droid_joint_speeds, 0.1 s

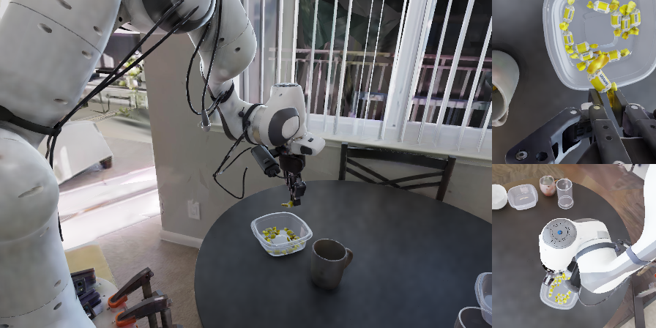R joints 12 36 0 -109 -8 154 40, 655 120 166, 16 -5 -99, 37 93 2, 17. Camera 55 -484 660, 52 75 -42, 83 -56 2

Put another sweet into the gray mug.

[-0.22, -0.09, -0.08, -0.40, -0.32, 0.74, -0.47, 1.00]
